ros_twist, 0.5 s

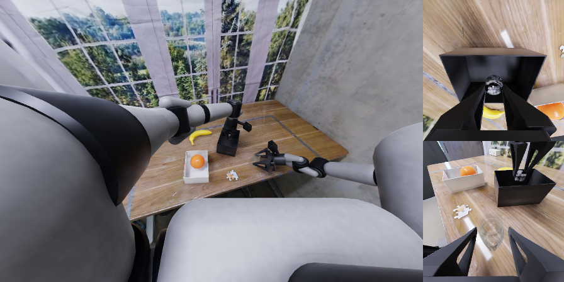R 429 -182 54, 32 84 -44, 93 -36 -2, 61. L 573 -49 90, 1 2 -100, -96 28 0, 32. Base. Camera 63 63 571, 69 -1 -72, -1 -100 1

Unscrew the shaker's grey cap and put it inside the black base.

right_twist: {linear: {x: 0.004, y: 0.000, z: 0.025}, angular: {x: -0.38, y: 0.14, z: 0.01}}
right_gripper: {position: 0.053}
left_twist: {linear: {x: -0.003, y: 0.000, z: -0.110}, angular: {x: 0.01, y: 0.01, z: 0.00}}
left_gripper: {position: 0.025}
cmd_vel: {linear: {x: 0.000, y: 0.000}, angular: {z: 0.000}}
